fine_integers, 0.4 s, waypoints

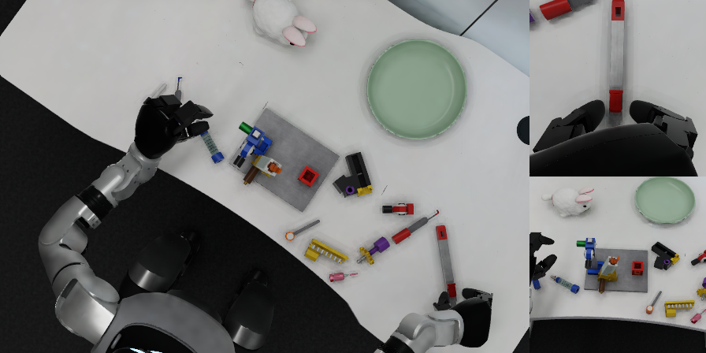R 310 -410 35, 27 22 -94, 63 -78 0, 26, tips -10 58 134, -11 93 132, -47 33 64. L 359 165 149, 72 -55 -41, 48 -3 88, 29, tips 6 62 125, 8 99 131, 44 39 55. Camera 242 -26 1392, 6 4 -100, 50 -87 0
31029,-41024,3476,-28098,-9955,-5029,2577,-1005,5780,13397,-1113,9267,13183,-4673,3274,6422,35888,16483,14945,16751,11324,4105,2859,590,6218,12482,775,9864,13116,4400,3856,5495

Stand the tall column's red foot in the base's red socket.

30752,-40520,2876,-28273,-9596,-4997,2199,-1013,5725,13410,-1145,9382,13210,-4672,3274,6415,35827,16492,14917,16707,11447,4204,3369,588,6224,12481,774,9861,13115,4399,3857,5490
